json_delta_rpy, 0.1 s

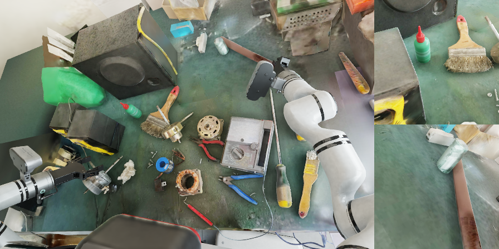R 603 -120 43, 74 30 -60, 67 -46 59, 20. L 235 419 147, 53 -21 -82, -37 -93 0, 64. Camera 145 -199 731, 32 43 -84, 15 -90 -40

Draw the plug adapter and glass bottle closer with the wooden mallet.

{"right": {"position": {"x": -5.3, "y": 4.4, "z": -0.6}, "grip": 0.00}}
